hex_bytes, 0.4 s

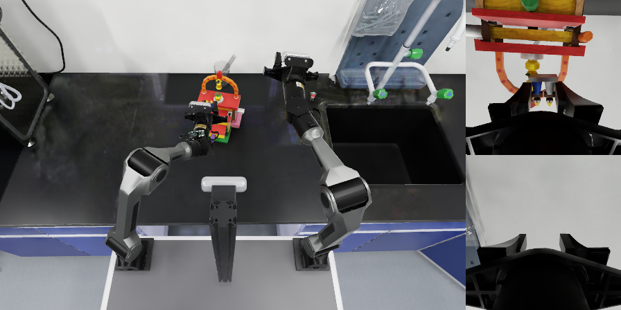R 182 618 704, 0 5 100, -99 -11 1, 49. L -74 861 721, 15 14 98, -99 6 14, 31. Camera 1038, 2 87 50, 100 -2 0

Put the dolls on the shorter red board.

8008008008008008006D58D57CC83D80A814836FFF
